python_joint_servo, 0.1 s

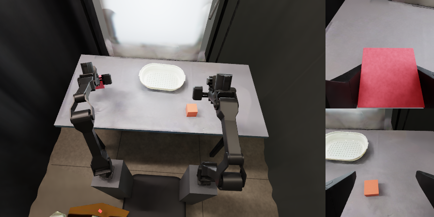R joints 2 69 74 -43 0 0, 353 -240 295, 78 2 -63, 3 -100 0, 86. L joints 17 116 84 -14 2 1, 522 402 114, 69 17 -71, 25 -97 1, 52. Camera -189 -26 972, 53 1 -85, 6 -100 3
right.servo_j([0.026, 1.209, 1.286, -0.757, -0.005, -0.003])
right.gripper.move(0.086)
left.servo_j([0.294, 2.018, 1.472, -0.241, 0.032, 0.023])
left.gripper.move(0.052)

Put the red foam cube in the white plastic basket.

left.servo_j([0.270, 2.017, 1.474, -0.240, 0.021, 0.010])
left.gripper.move(0.032)
